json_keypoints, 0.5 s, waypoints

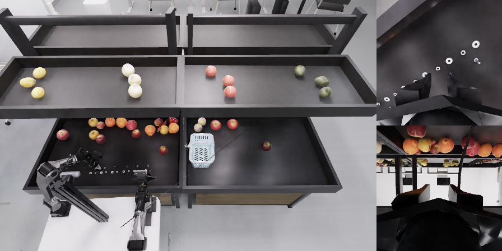R 188 -295 274, 94 -1 -34, 1 100 -1, 29. L 288 102 125, 2 -4 -100, 56 83 -2, 29. Camera -445 -565 1627, 60 -2 -80, -4 -100 0
{"right": {"points": [75.4, -294.0, 314.5, 188.1, -319.8, 274.0, 188.5, -270.6, 273.7]}, "left": {"points": [285.6, 106.7, 245.0, 301.0, 122.3, 124.6, 274.0, 82.0, 125.7]}}

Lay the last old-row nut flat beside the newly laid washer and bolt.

{"right": {"points": [75.3, -293.8, 314.5, 188.0, -320.0, 274.0, 188.4, -270.3, 273.7]}, "left": {"points": [262.3, 253.5, 276.4, 277.0, 274.7, 156.6, 268.5, 225.7, 157.2]}}
